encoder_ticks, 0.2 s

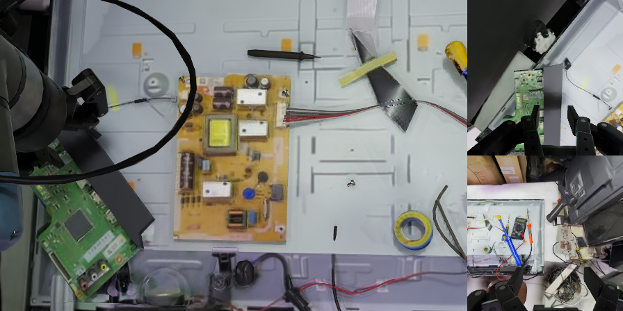R joints -72 -54 -112 -79 83 15, 371 -364 433, 45 -2 -89, 1 -100 2, 88. L joints -76 -104 -112 -56 90 -26, 532 307 110, 0 1 -100, 64 -77 0, 46. Camera 317 -42 995, 22 19 -96, 4 -98 -18
1225,1429,772,1148,2987,2219,88,1187,866,775,1413,3076,1755,46

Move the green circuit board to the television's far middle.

1225,1429,772,1148,2987,2219,88,1187,843,757,1454,3076,1760,46
